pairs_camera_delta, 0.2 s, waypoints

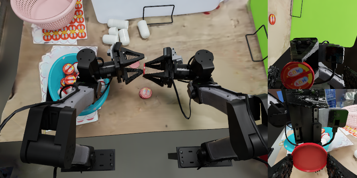R 47 -67 683, -100 -5 7, 8 -86 50, 48. L 23 -86 673, 98 -17 9, -1 -47 -88, 93. Camera 815, -1 -33 -94

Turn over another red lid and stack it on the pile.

R: position x=-2 y=-11 z=-10 rotation rx=+4.0 ry=+0.1 rz=+3.5 grip=-11 | L: position x=+2 y=+6 z=+4 rotation rx=+1.3 ry=+0.0 rz=-0.1 grip=+1
